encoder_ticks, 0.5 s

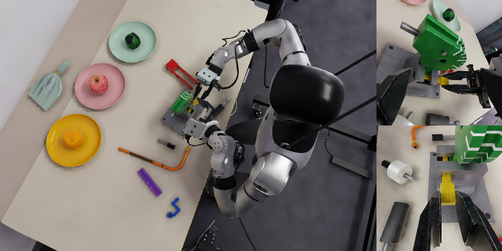R joints -63 -67 80 1 59 -5 35, 275 -59 61, 16 85 -51, 98 -18 0, 16. L joints -18 33 -25 -47 -92 22 57, 264 14 132, 79 -49 -38, -15 -75 65, 81. Camera 153 304 972, 12 -27 -96, -91 -40 0
1335,1283,2953,2058,2720,1990,2449,16,1839,2418,1760,1510,1005,2300,2698,81

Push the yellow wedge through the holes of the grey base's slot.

1323,1308,2953,2046,2724,2019,2419,0,1839,2418,1760,1510,1005,2300,2698,82
